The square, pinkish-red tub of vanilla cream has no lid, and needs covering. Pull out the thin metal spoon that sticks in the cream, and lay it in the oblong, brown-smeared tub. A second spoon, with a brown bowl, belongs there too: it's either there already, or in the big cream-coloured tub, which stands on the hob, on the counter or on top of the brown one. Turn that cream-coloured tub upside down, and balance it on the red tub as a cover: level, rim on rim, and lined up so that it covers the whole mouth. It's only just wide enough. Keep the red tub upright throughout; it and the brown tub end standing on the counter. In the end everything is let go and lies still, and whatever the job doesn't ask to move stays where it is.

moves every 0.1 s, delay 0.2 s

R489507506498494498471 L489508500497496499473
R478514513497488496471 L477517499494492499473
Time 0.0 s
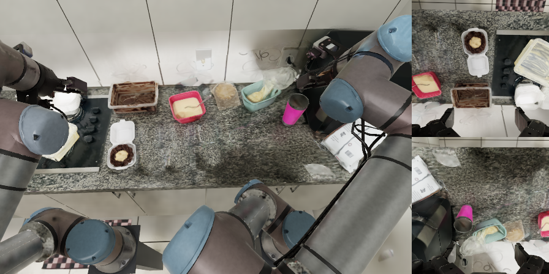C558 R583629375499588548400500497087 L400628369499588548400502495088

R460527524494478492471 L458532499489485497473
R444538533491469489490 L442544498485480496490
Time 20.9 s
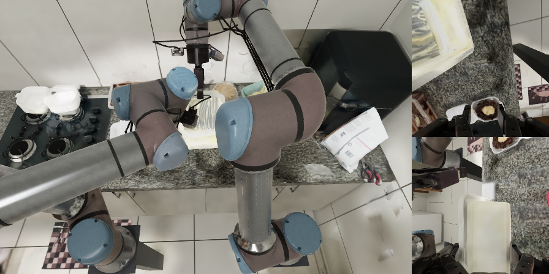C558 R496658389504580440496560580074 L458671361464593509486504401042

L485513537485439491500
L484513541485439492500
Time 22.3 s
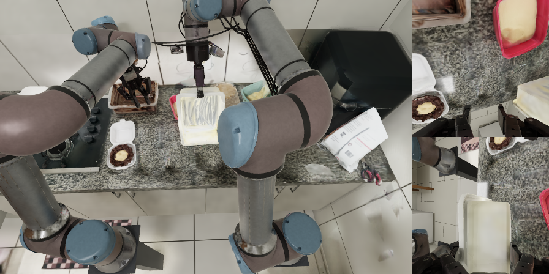C558 R496655390505585447495553585074 L439680400533581452594465505042

R491495521557491507490 L473505536490475496500
R490502522559491508490 L483503523494484497500
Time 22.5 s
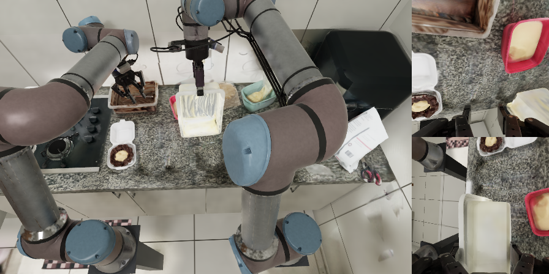C558 R496652392504595468490533594074 L432681410547575454588464532042

R490511522558491509490 L490502513496491498500
R490517521556491510490 L495501506498495499500
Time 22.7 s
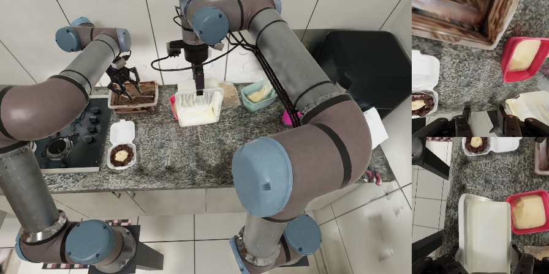C558 R495651395502600491486509599074 L429682414554572457583465544042

R491524520553491511490 L497501503
R492529518551491511490 L499501502
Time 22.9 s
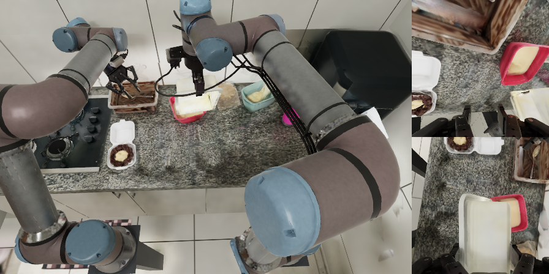C558 R493652398498599515482485597074 L427682416556571458580465548042

R492534516548492511490
R493538514546492511490
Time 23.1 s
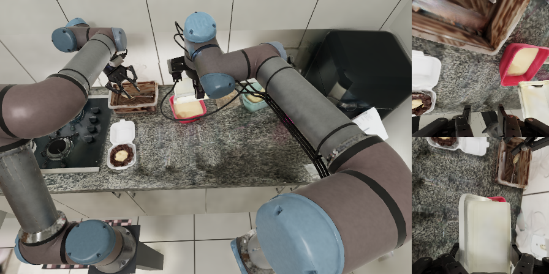C558 R492655401492593536480463591074 L427682416557571458579465550042

R494542512543493511490
R494546510541493511490
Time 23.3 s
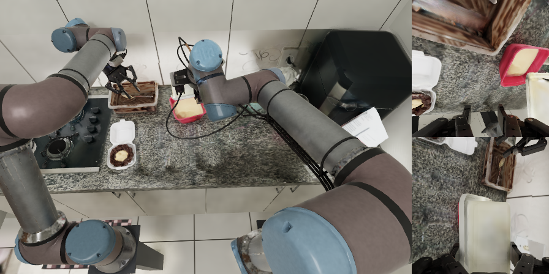C558 R491659403486584553479445581074 L427682417558571459579465550042

R495553508538493511490
R496557507536493511490
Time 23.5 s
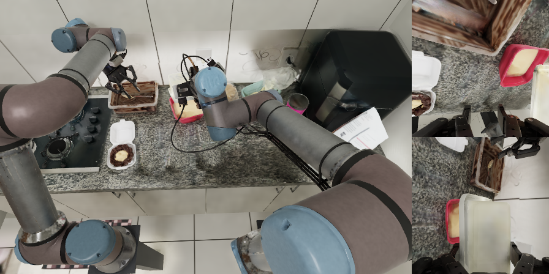C558 R490662405482575563480434573074 L427682417558571459579465550042

R497564505534494511490
R498569503532494510490
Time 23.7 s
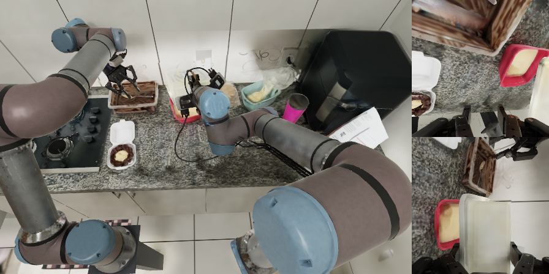C558 R489667407477564573481423561074 L427682417558571459579465550042

R499566501527495509490
R500562499522496507490
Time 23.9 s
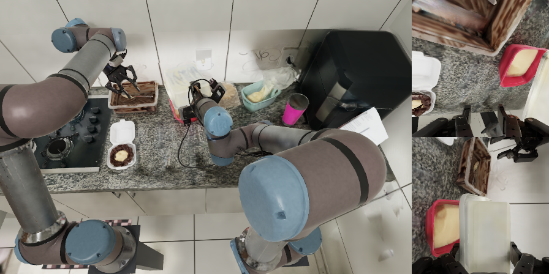C558 R488674408473553580483415550074 L427682417558571459579465550042

R500547497516497505490
R501531496510498503490
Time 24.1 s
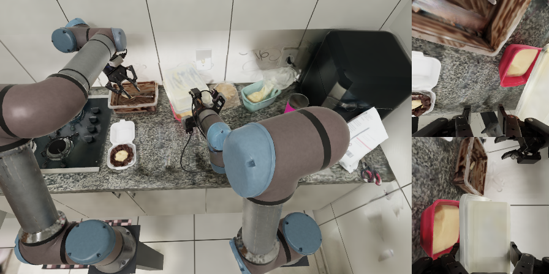C558 R488683409468540586487408537074 L427682417558571459579465550042

R501517497505499502490
R500509498
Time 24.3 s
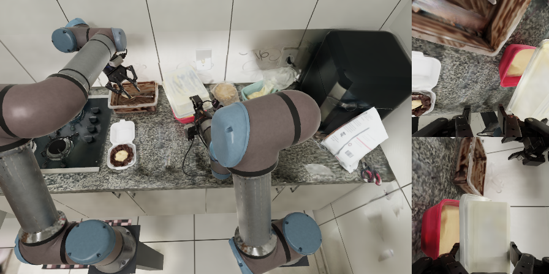C558 R488688409466533588488406531074 L427682417557571459579465550042

R500505499
R500503500
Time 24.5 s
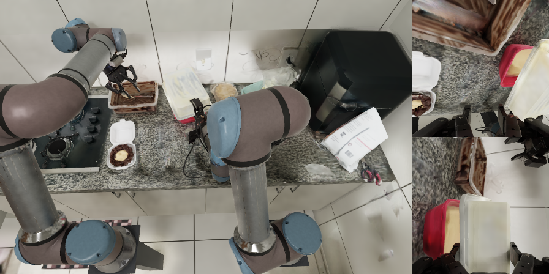C558 R488691408465529589489404527074 L427682417557571459579465550042

hold
hold
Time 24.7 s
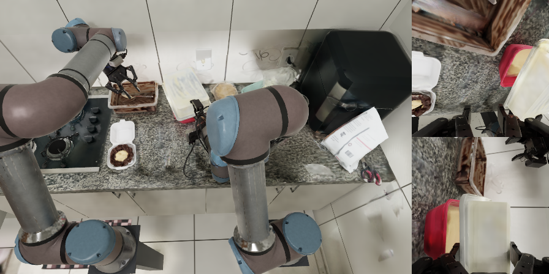C558 R488692408465529589490404527074 L427682417557571459579465550042

hold
hold
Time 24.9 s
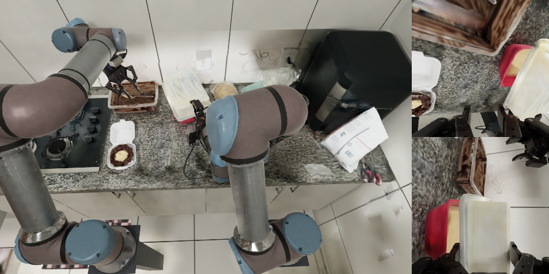C558 R488693408465529589490404527074 L427682417557571459579465550042

hold
R500508499501501500490
R500516497
R500525496502502501490
R499530495502502501490
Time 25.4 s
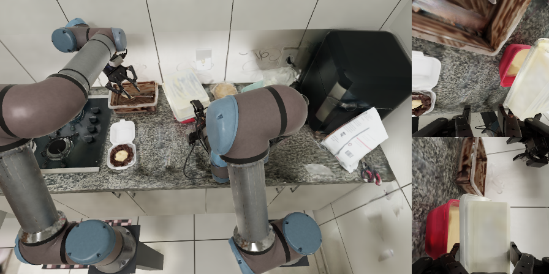C558 R488693408465529589490404527074 L427682417557571459579465550042

R499530496
R499528497
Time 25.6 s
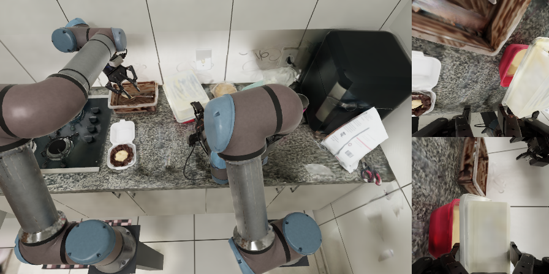C558 R488695408466528590490404526074 L427682417557571459579465550042

R499522498
R499518498
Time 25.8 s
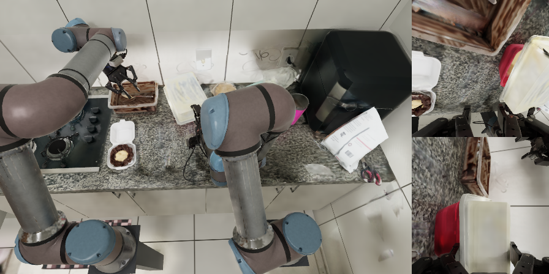C558 R488700407466527590491404526074 L427682417557571459579465550042

R499512499
R499507499
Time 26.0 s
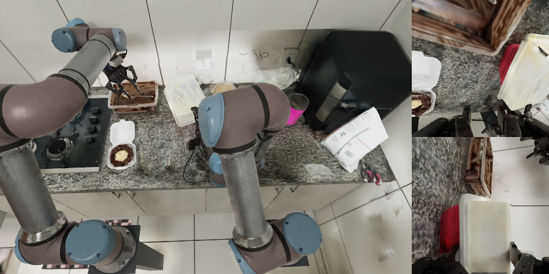C558 R488703407467527590491404526074 L427682417557571459579465550042

R499503499
hold
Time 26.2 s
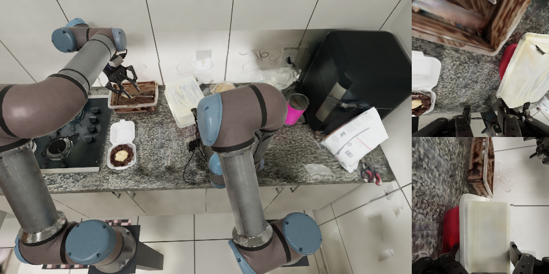C558 R488705407467527590491404526074 L427682417557571459579465550042

hold
hold
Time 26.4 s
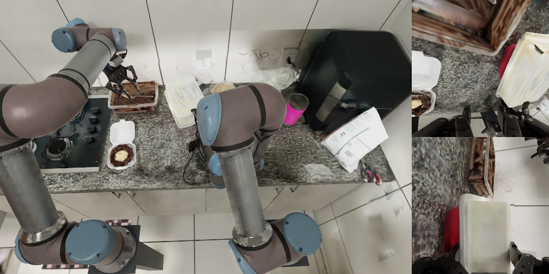C558 R488705407467527590491404525073 L427682417557571459579465550042

R499500500500500500514
R500500500500500500514
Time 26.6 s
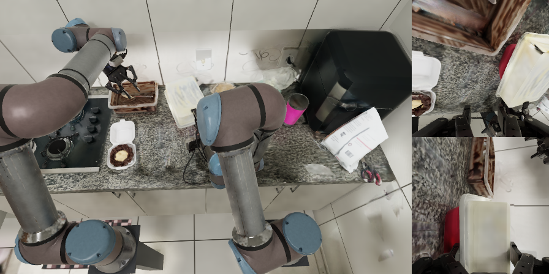C558 R488705407467527590491404525073 L427682417557571459579465550042

R500500500500500500514
R500500500500500500514
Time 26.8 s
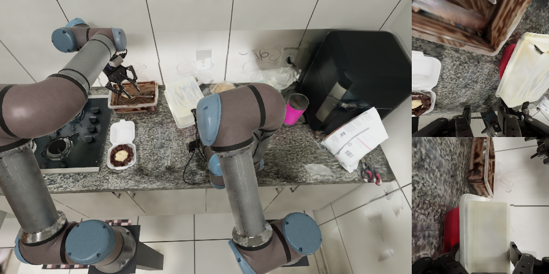C558 R488705407467527590491404525073 L427682417557571459579465550042

R500500500500500500511
hold
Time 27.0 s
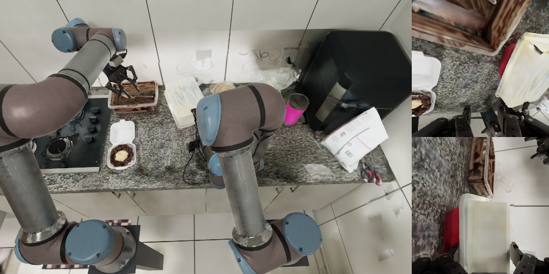C558 R488705407467527590491404525082 L427682417557571459579465550042

R502499494
R504497489
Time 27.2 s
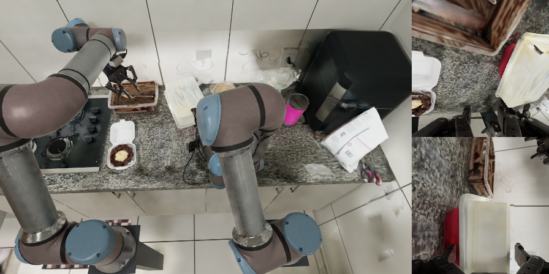C558 R488705407467527590491404525087 L427682417557571459579465550042

R506490484
R507483481
R506469484
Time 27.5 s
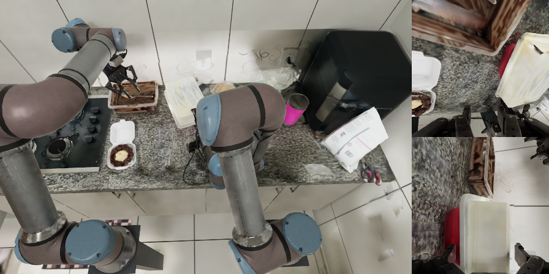C558 R488705406467527590491404525087 L427682417557571459579465550042

R505459487
R503457491
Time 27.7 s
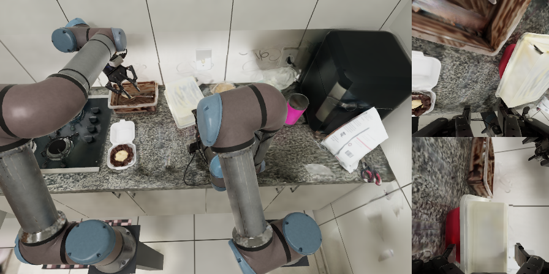C558 R489703404467527590491404525087 L427682417557571459579465550042

R502458493
R502469496
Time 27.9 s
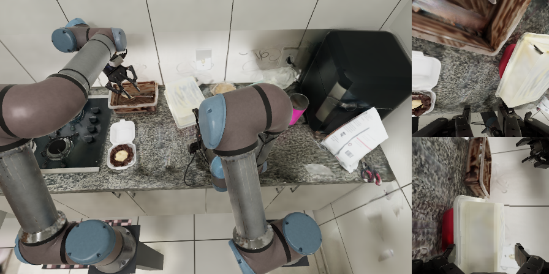C558 R490700402467527590491404525087 L427682417557571459579465550042

R501479497
R501488498
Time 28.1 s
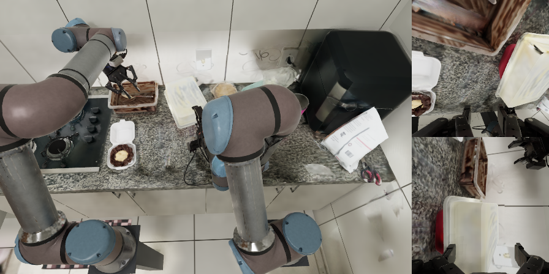C558 R490695401467527590491404525087 L427682417557571459579465550042

R501494499
R501497499
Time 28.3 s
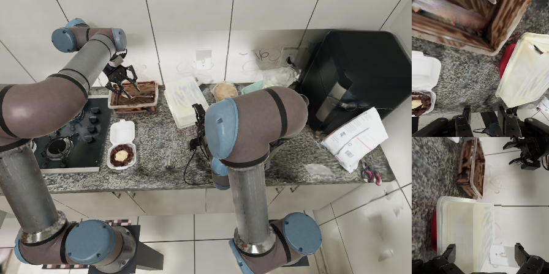C558 R490691401467527590491404525087 L427682417557571459579465550042

hold
hold
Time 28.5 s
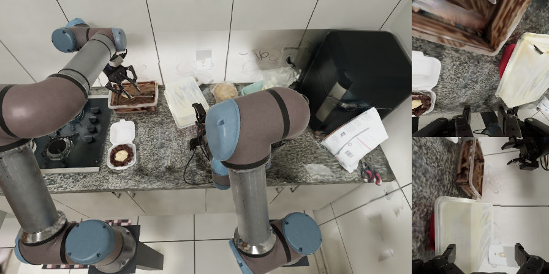C558 R490690401467527590491404525087 L427682417557571459579465550042

hold
hold
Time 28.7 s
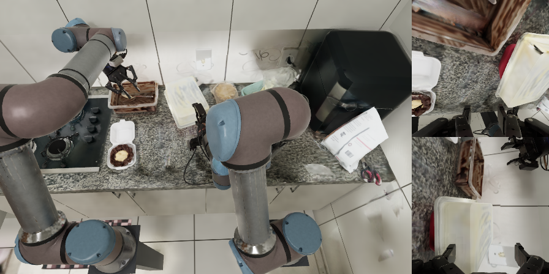C558 R490690401467527590491404525087 L427682417557571459579465550042

hold
hold
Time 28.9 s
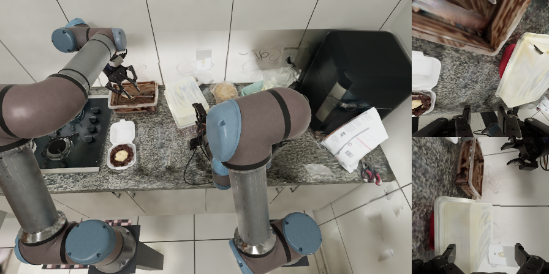C558 R490690401467527590491404525087 L427682417557571459579465550042

hold
hold
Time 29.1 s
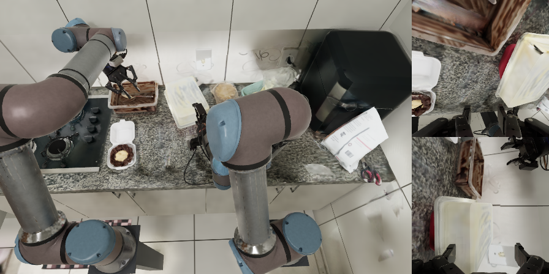C558 R490690401467527590491404525087 L427682417557571459579465550042

hold
hold
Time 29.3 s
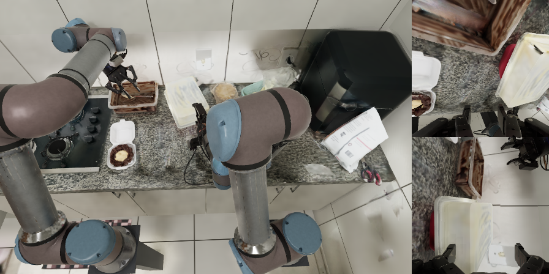C558 R490690401467527590491404525087 L427682417557571459579465550042

hold
hold
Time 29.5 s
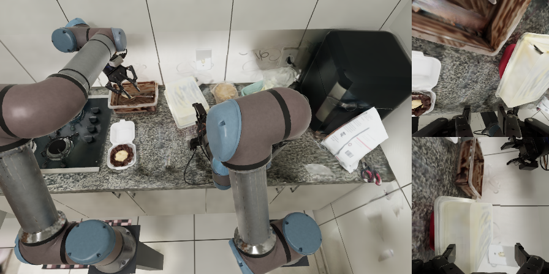C558 R490690401467527590491404525087 L427682417557571459579465550042

hold
hold
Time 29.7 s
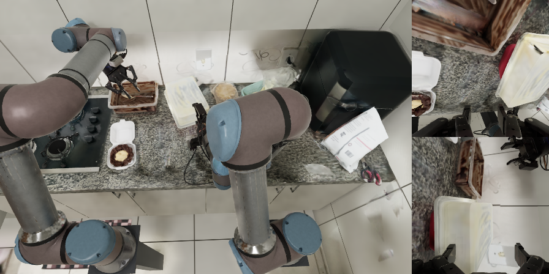C558 R490690401467527590491404525087 L427682417557571459579465550042

hold
hold
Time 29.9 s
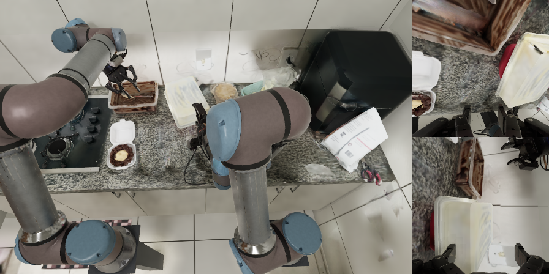C558 R490690401467527590491404525087 L427682417557571459579465550042

done
